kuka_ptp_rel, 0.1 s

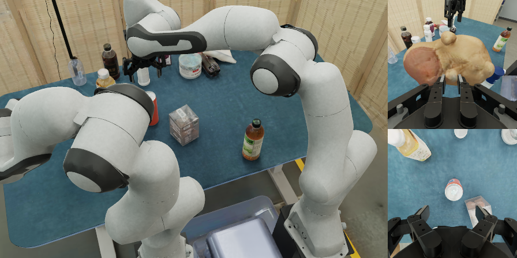R joints 27 29 14 -83 -5 111 -8, 545 180 250, -5 2 -100, 6 -100 -3, 85. L joints 10 -7 43 -135 -44 101 81, 376 466 283, 41 -69 -59, -83 -55 7, 22. Camera -471 276 1277, 59 -15 -80, -26 -97 0

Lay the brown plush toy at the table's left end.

R: PTP_REL {A1 0.03, A2 0.65, A3 -0.06, A4 -0.72, A5 -0.27, A6 1.24, A7 0.09}
R: GRIP(85.0)
L: PTP_REL {A1 0.61, A2 2.68, A3 0.13, A4 0.99, A5 -0.99, A6 -1.07, A7 1.87}
L: GRIP(0.0)
